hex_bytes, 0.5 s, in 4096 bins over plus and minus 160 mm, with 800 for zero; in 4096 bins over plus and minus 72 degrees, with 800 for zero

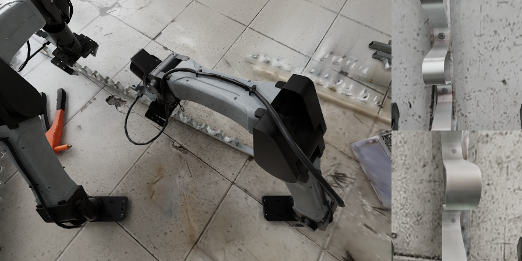R -113 511 241, -24 96 13, 47 0 88, 97. L -430 491 423, -26 95 15, 50 0 87, 97. Camera 547, -1 95 30, 100 1 0

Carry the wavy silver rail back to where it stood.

7A87BC4B78038027F400B80F7064D1800800800000
